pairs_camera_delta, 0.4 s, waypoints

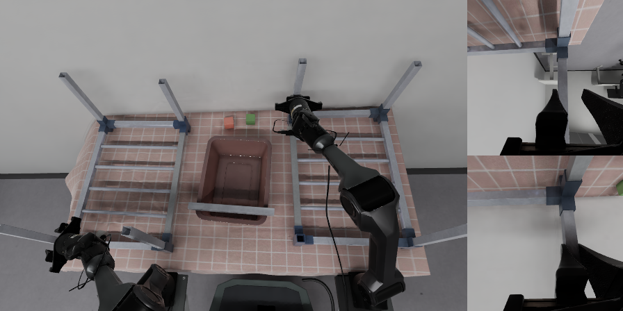R 210 -193 933, 7 -52 85, -100 1 9, 20. L -511 248 790, -80 10 60, -19 90 -40, 49. Camera 941, -9 -42 -90

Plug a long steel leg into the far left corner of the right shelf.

R: position x=+1 y=+7 z=+14 rotation rx=-0.2 ry=+0.0 rz=+0.0 grip=+31 | L: position x=+1 y=+0 z=+0 rotation rx=+0.1 ry=+0.2 rz=+0.0 grip=+1
